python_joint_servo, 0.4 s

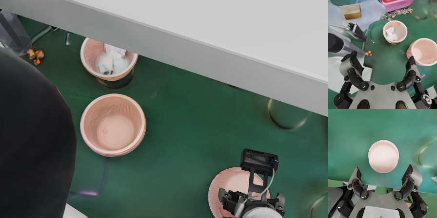R joints -96 -29 75 -133 -42 29 64, 316 -253 126, 41 11 -90, 26 -97 0, 120. L joints 68 17 -29 -132 3 15 13, 353 340 228, 77 -23 -59, -27 -96 3, 120. Camera 155 -126 949, 30 15 -94, 45 -89 0
right.servo_j([-1.670, -0.513, 1.307, -2.314, -0.738, 0.514, 1.120])
right.gripper.move(0.120)
left.servo_j([1.188, 0.291, -0.507, -2.312, 0.054, 0.259, 0.224])
left.gripper.move(0.120)

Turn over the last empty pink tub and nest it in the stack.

right.servo_j([-1.661, -0.527, 1.275, -2.289, -0.762, 0.507, 1.107])
right.gripper.move(0.121)
left.gripper.move(0.121)
